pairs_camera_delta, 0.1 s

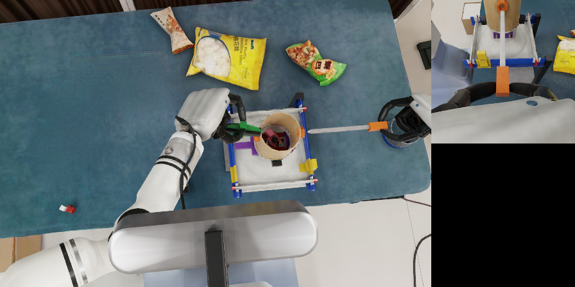R 361 -39 805, -76 21 62, -8 -97 24, 15, tips 2 102 115, -13 118 145, -18 69 92, -34 75 80, -50 77 69. L 53 -33 705, 75 25 61, 12 -96 25, 12, tips -3 100 113, 16 115 143, 21 69 88, 37 74 78, 53 78 69. Camera 1119, 0 -23 -97

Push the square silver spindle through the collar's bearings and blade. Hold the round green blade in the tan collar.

R: rotation rx=-0.1 ry=+0.0 rz=+0.1 grip=-15 thumb thumb_x=+0 thumb_y=+0 thumb_z=+0 index index_x=+0 index_y=+0 index_z=+0 | L: position x=+37 y=-5 z=-16 rotation rx=-1.0 ry=-0.8 rz=-5.9 grip=-12 thumb thumb_x=+0 thumb_y=+0 thumb_z=+0 middle middle_x=+0 middle_y=+0 middle_z=+0
